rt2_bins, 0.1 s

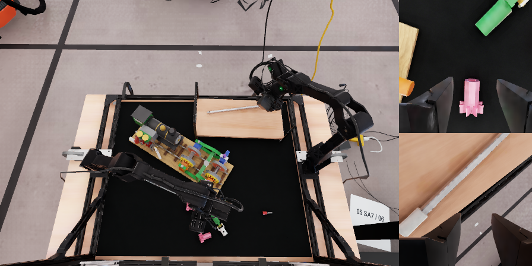R 299 -232 117, 23 47 -85, 39 76 52, 27. L -177 4 74, -1 -7 -100, -98 21 0, 38. Camera -297 6 1043, 41 1 -91, 1 -100 -1

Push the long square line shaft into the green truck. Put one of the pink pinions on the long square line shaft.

0 127 129 126 127 129 122 169 128 128 128 128 128 128 133
